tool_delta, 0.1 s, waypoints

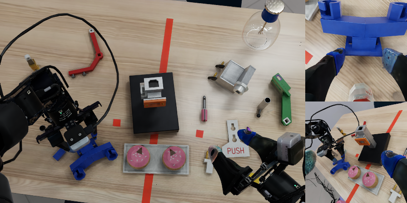R 139 652 145, -64 22 73, 70 57 44, 90. L -170 864 184, 29 85 -44, -84 0 -54, 51. Camera 895, 0 95 32, 100 0 0

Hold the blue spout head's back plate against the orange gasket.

R500499500500500500501 L500501503499501500486
